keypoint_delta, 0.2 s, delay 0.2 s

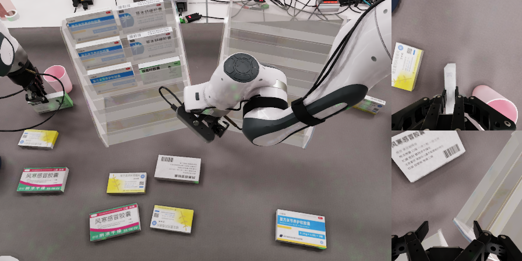R -14 745 474, -27 94 22, -74 -35 58, 88. L -539 731 581, 0 100 4, -24 -4 97, 19. Camera 799, -3 86 52, 100 4 0

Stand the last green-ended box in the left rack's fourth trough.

R499509500504502494497501500 L531428455499500498497500507
